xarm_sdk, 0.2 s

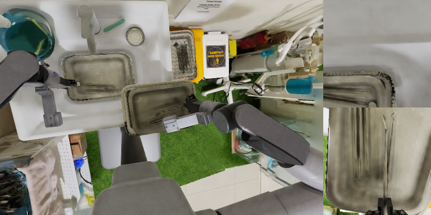R 293 -212 134, -2 5 -100, 97 24 0, 5. L 382 238 -7, -18 -7 -98, -4 100 -6, 29. Camera 397 20 738, -17 -21 -96, -4 -97 22
right.set_servo_cartesian([293.0, -211.7, 133.5, -179.8, -3.0, 103.6])
right.set_gripper_position(55)
left.set_servo_cartesian([381.8, 237.8, -7.4, -176.6, -10.6, -178.2])
left.set_gripper_position(350)

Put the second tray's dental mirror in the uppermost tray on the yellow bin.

right.set_servo_cartesian([301.1, -210.9, 134.4, -179.8, -3.0, 102.2])
right.set_gripper_position(0)
left.set_servo_cartesian([382.0, 237.8, -7.3, -176.7, -10.6, -178.2])
left.set_gripper_position(358)
